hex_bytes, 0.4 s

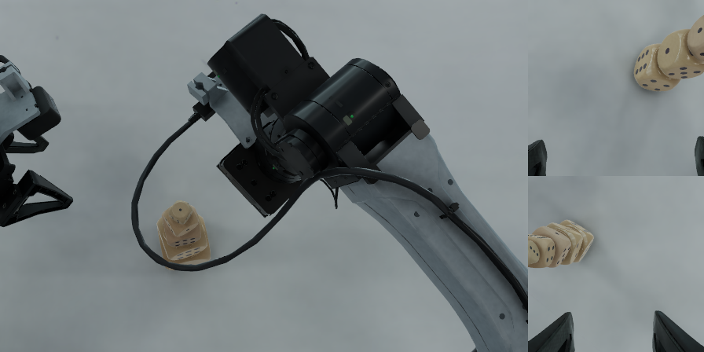R 59 713 232, -17 97 16, 69 0 72, 50. L -177 822 256, 69 72 4, 42 -36 -83, 92. Camera 972, 8 95 30, 100 -9 0

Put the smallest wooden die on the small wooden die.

7DF85D7DA80A8058377E18008008008008008000E5
